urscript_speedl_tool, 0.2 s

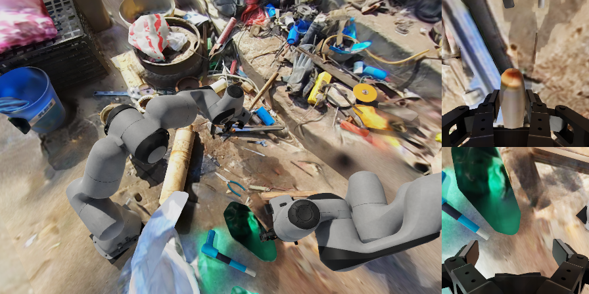R 188 946 145, 1 100 2, 96 -1 27, 85. L 27 1174 706, -6 100 7, -43 4 -90, 30. Camera 1253, -1 89 45, 100 1 0

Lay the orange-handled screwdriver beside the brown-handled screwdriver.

speedl(in_tool([0.000, 0.000, 0.000, 0.00, 0.00, 0.00]), a=5) # right
rq_move(0) # right
speedl(in_tool([-0.019, -0.125, -0.107, -0.02, -0.04, -0.07]), a=5) # left
rq_move(254) # left
